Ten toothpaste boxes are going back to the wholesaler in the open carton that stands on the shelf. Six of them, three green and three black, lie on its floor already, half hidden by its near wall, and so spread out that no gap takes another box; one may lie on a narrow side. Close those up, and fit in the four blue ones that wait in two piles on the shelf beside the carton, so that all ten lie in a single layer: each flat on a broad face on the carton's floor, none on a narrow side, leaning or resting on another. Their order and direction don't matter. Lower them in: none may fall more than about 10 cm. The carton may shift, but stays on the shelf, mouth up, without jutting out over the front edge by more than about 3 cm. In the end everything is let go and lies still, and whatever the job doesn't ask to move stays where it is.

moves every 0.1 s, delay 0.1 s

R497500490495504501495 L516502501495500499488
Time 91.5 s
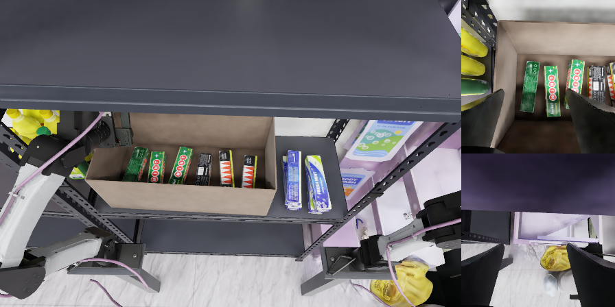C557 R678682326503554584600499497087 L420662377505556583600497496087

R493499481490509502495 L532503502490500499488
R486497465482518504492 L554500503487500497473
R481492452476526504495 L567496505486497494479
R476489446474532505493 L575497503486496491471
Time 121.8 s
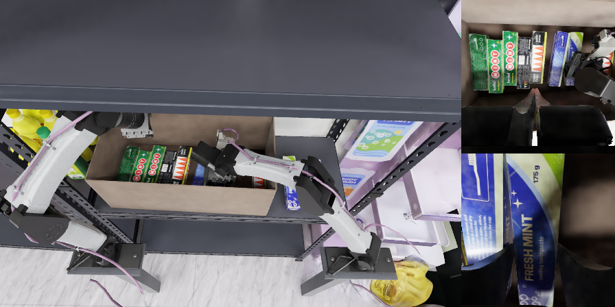C557 R495732372494588548599511494058 L445663376518580557598482494000

R497433503502502507500
R499419505504502509500
R513418503504501508500
R525421501504501508500
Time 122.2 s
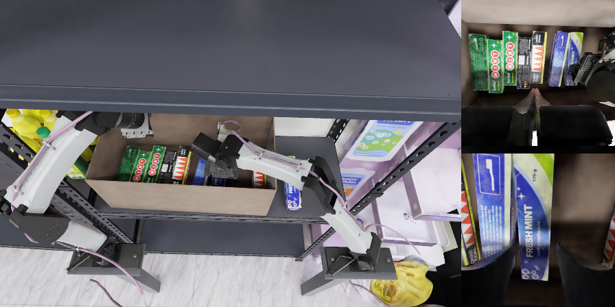C557 R497715370494588547599511494058 L445663376518580557598482494000

R533420501504500508500
R540422502504500507500
R542422502504499507500
R540420501505499508500
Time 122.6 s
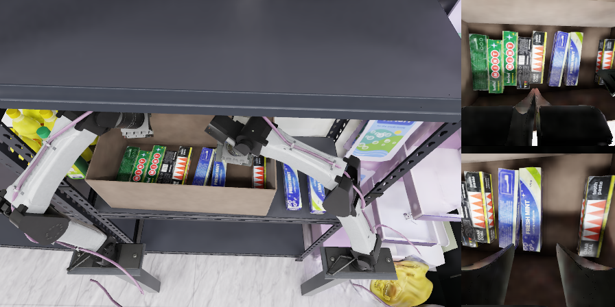C557 R509689369487585551598518494058 L445663376518580557598482494000

R547434500504498504500
R555444498503498502500
R568462497501499497505
R575478495500499493505
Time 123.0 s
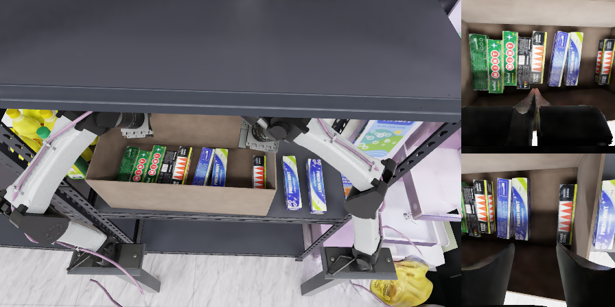C557 R526671368486583554598520495060 L445663376518580557598482494000

R577495495498499490506
R576504495498498489500
R566525496498497489500
R554542498498496491500
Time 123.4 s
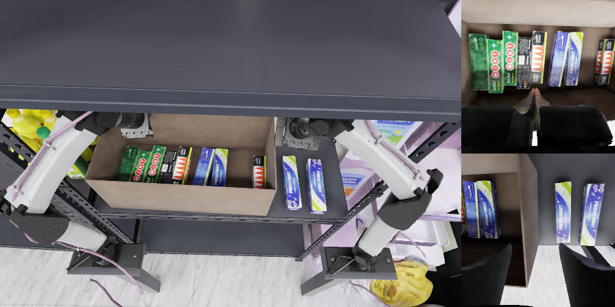C557 R552671367495584554599510494065 L445663376518580557598482494000

R534562498496495492500
R518573499495494493500
R508579498494494494500
R507580498493495495500
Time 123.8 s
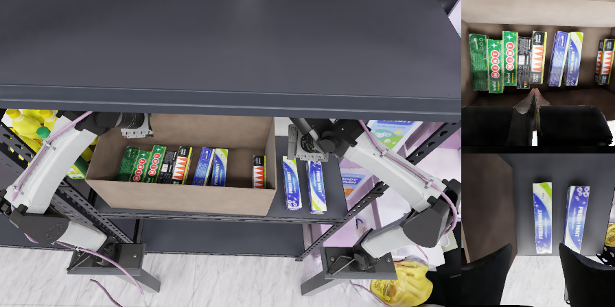C557 R559694368498585552600503499065 L445663376518580557598482494000

R507567497493497495500
R507556497493498495500
R504536499494499496500
R504521499495500497500
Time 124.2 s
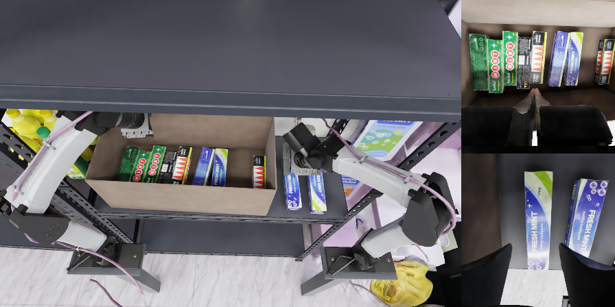C557 R561713367500588548600499502065 L445663376518580557598482494000

R502509501497500499500
R502506501
R502506501
R502506501
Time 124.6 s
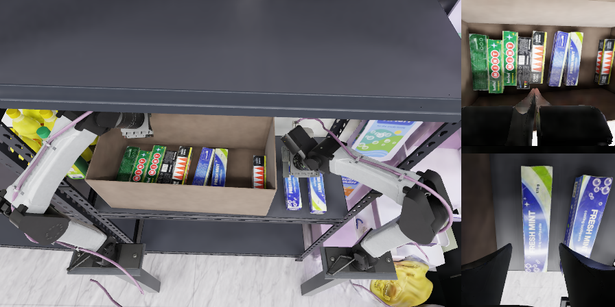C557 R561713367500588547600498502065 L445663376518580557598482494000

R502506501
R502506501
R502506501
R502506501
R502506501
R502506501
R501505500
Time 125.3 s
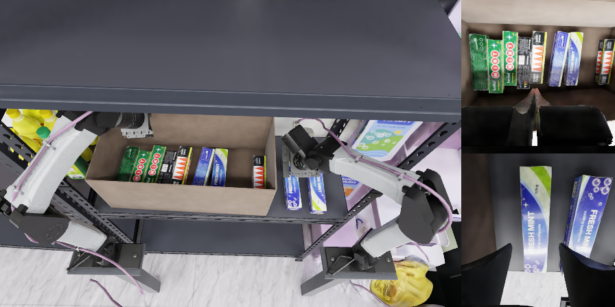C557 R561714367501589546600498502065 L445663376518580557598482494000

R500502500
hold
hold
R499512500500501501500
R498524499500502501500
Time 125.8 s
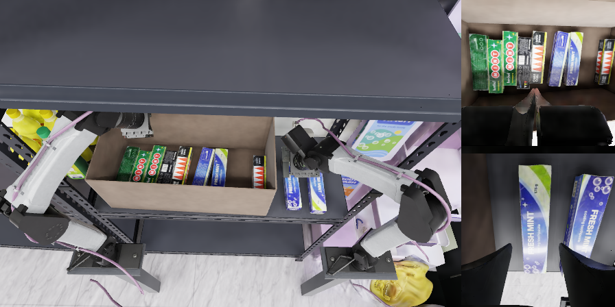C557 R561715368500588547600499502065 L445663376518580557598482494000

R499535496
R499540495498502500500
R499533496
R500525496
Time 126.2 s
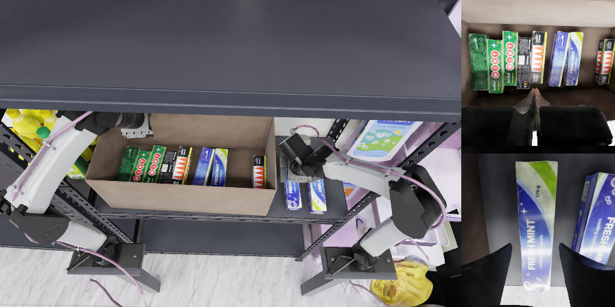C557 R561727367500589546600499501065 L445663376518580557598482494000

R499518497
R498516498
R498511497
R499506497
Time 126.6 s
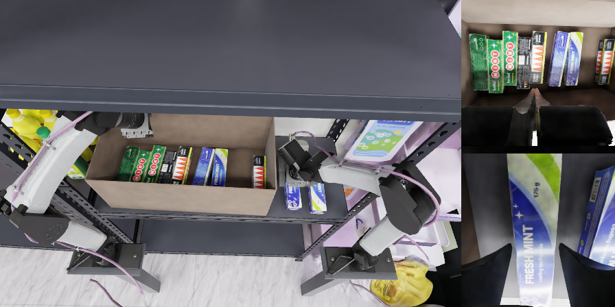C557 R561733367500589546600499501065 L445663376518580557598482494000

R499501498500501500460
R499500499500500500460
R499500499500500500473
R499500499500500500473
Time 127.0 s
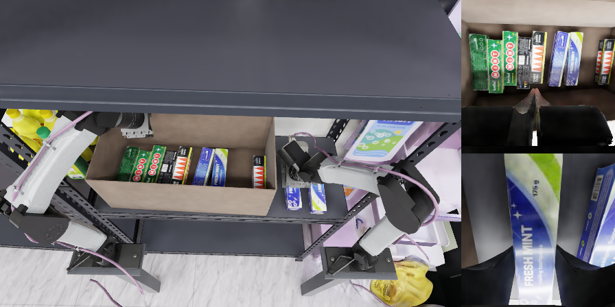C557 R561733367500589546600499501048 L445663376518580557598482494000

R499500499500500500473
hold
R495475503503501503490
R491451507506502506490
R491431507507502507490
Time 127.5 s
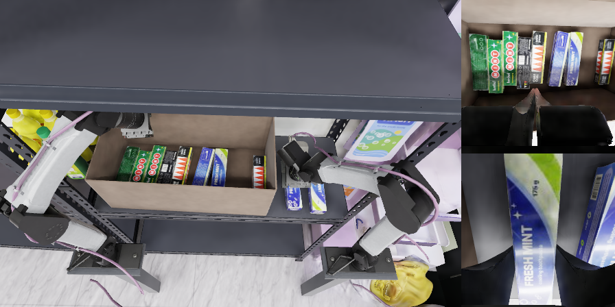C557 R563732365503591542600496501048 L445663376518580557598482494000

R487417513510502509490
R488409514511502509490
R491411511511503508490
R492412510510503506490
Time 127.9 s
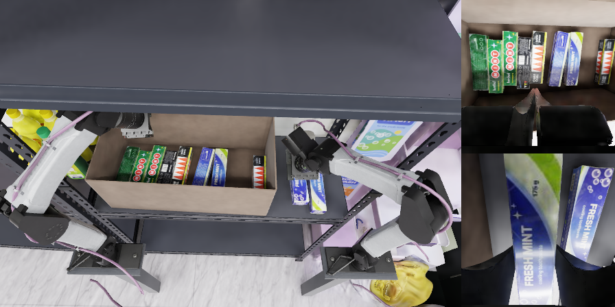C557 R562710365502590544600498501048 L445663376518580557598482494000

R492412509510504506490
R490412511510504505490
R489416511510505504490
R473426510510504503490
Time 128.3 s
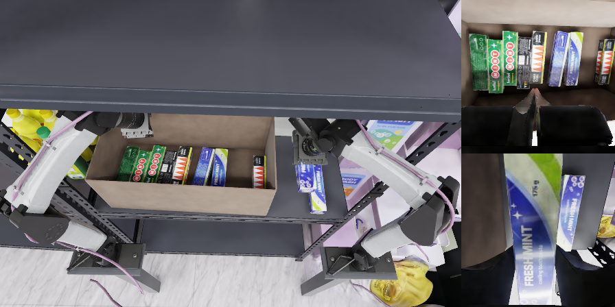C557 R562685366502589546600499499048 L445663376518580557598482494000

R460435509510504502490
R455452508510504503490
R460467508510504503490
R477478506509505503490
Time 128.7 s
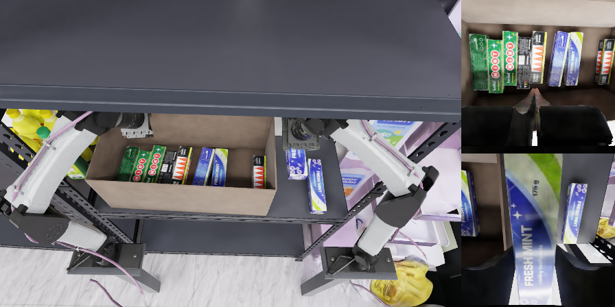C557 R549672367502587549600498500048 L445663376518580557598482494000

R490483505508505503490
R499484504507504503490
R500483503507503503490
R500484502506503503490
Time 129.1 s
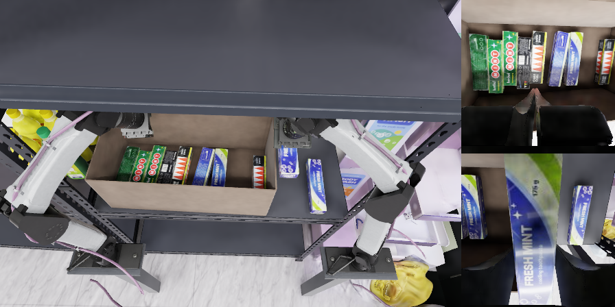C557 R546672368503586550600498498048 L445663376518580557598482494000

R499484502506503503490
R499484502506502503490
R499484502506502503490
R499484502506502502490
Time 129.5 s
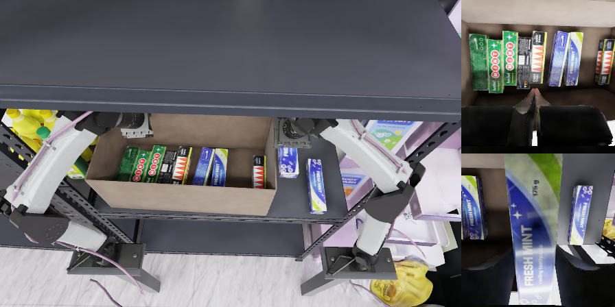C557 R546671368503586550600498497048 L445663376518580557598482494000

R499484502506502502490
R499484502506502502490
R499486502506502502490
R499486502506502502490
R499487501505502502490
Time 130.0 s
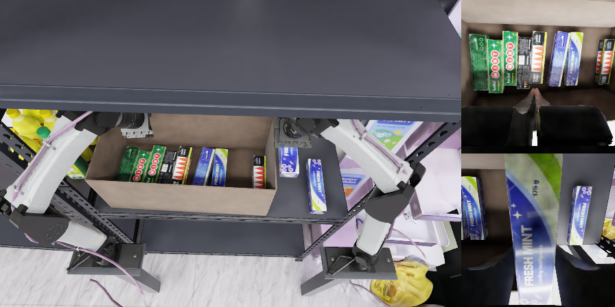C557 R546671368503586551600498497048 L445663376518580557598482494000

R499487501505502503490
R498487501505502503490
R498487501505502502490
R499487501505502502490
R498486501505502503490
R498486502506501503490
R498486502506501503490
R480486502505501507490
R463485501505500512490
R439490502505500517490
R424496502504501520490
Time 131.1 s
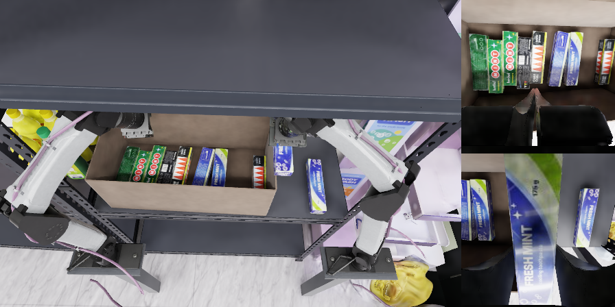C557 R537671369497585553600505498048 L445663376518580557598482494000

R432524502501503511490
R447550503498504502490
R465566503497505494490
R477574503496505490490
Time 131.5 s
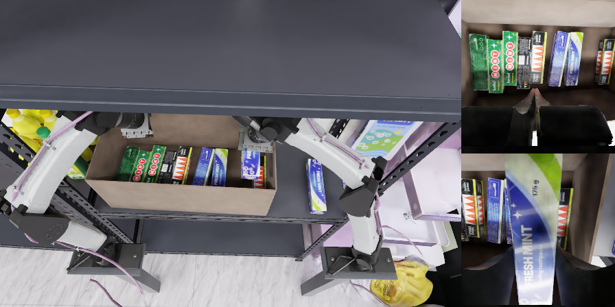C557 R517686371493586551599510498048 L445663376518580557598482494000

R484571502498505490490
R487566503500504492490
R493559502502503495490
R497555502504502498490
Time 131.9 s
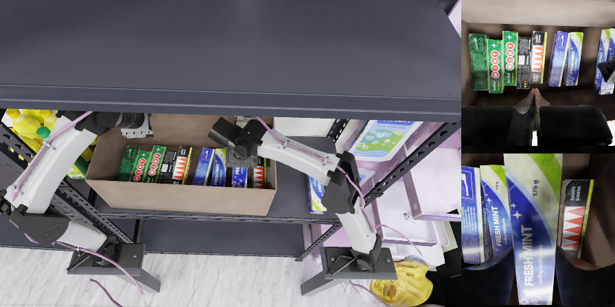C557 R513712372502589546600500495048 L445663376518580557598482494000

R501546500503502498490
R502538499503502498490
R486518502504502502490
R471505503504502506490
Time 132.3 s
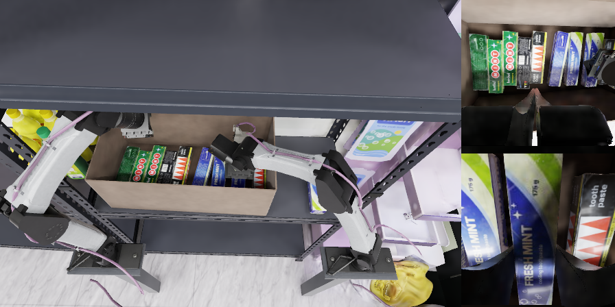C557 R513728372503589546600499495048 L445663376518580557598482494000

R463496502504501507490
R456488502505501509490
R454485501504501510490
R454487500503501510490
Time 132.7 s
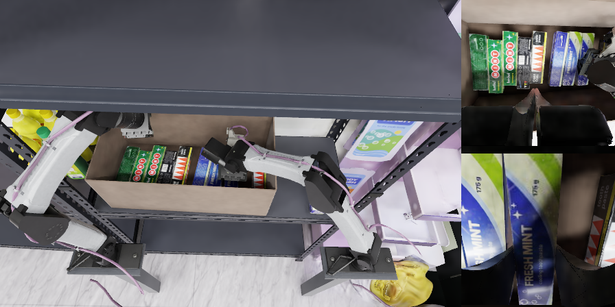C557 R505731373501588547600501494048 L445663376518580557598482494000

R455490500503501511490
R458494498503501510490
R474501496501501506514
R485508495499501503511
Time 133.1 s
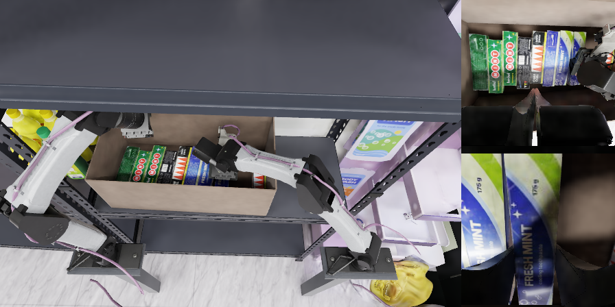C557 R498731374499588548600504495048 L445663376518580557598482494000

R486508495499501504509
R482508495499500505500
R482508494499500505500
R482507495499500505500
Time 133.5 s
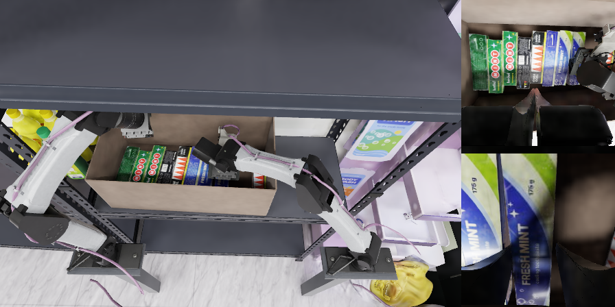C557 R499731374500588548600503494056 L445663376518580557598482494000

R479474495502501509500
R476441495504501514500
R481420496505501514500
R488408496505500513500
R505406493505500512500
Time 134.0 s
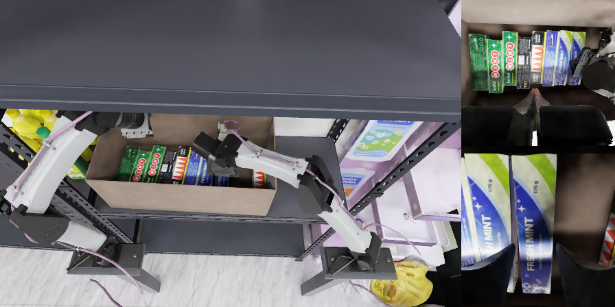C557 R498719374498588547600506494057 L445663376518580557598482494000

R522410491505500511500
R533409490506499511500
R540410490506499510500
R544410493506499510500
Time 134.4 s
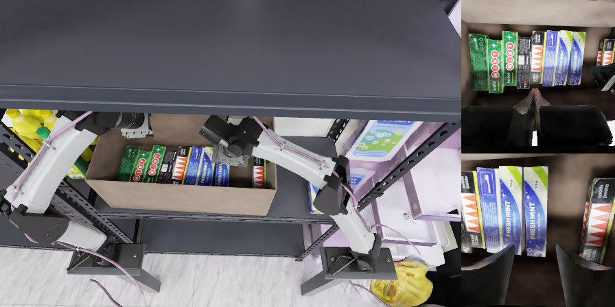C557 R506693371489585551599516495057 L445663376518580557598482494000

R545410494507499511500
R554429492505498507500
R563443491504498503500
R576464489503498498505
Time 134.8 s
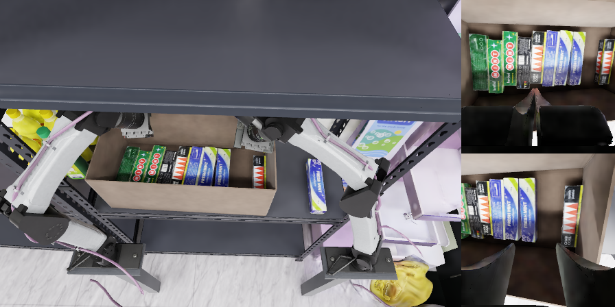C557 R523672369484583554597522495057 L445663376518580557598482494000

R579481491502498496505
R580492491501497494505
R579495491501497493500
R579497490501496492500
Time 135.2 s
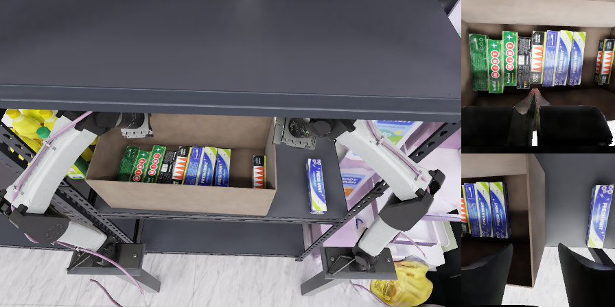C557 R551669367491584553599515493064 L445663376518580557598482494000

R578498490501496491500
R568517490501496491500
R558535490500496490500
R537557489498497490500
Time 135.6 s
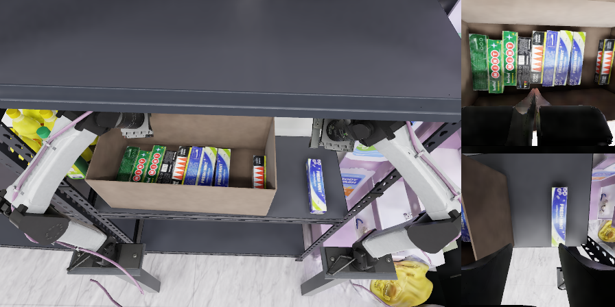C557 R575674366499584554599507492064 L445663376518580557598482494000

R520568490498498491500
R510572490498499491500
R510571491498501491500
R509560493497502492500
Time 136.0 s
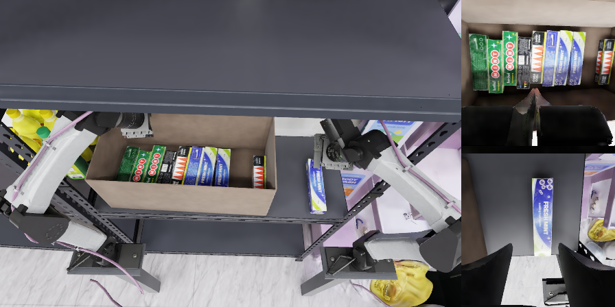C557 R580701364505586550600498493064 L445663376518580557598482494000

R507552493496502492500
R504530497498501494500
R502514497499501496500
hold
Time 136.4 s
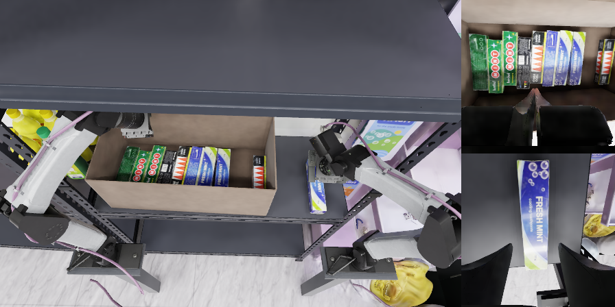C557 R582714361511588545599492493064 L445663376518580557598482494000

R499497501
R499497501
R499497501
R499497501
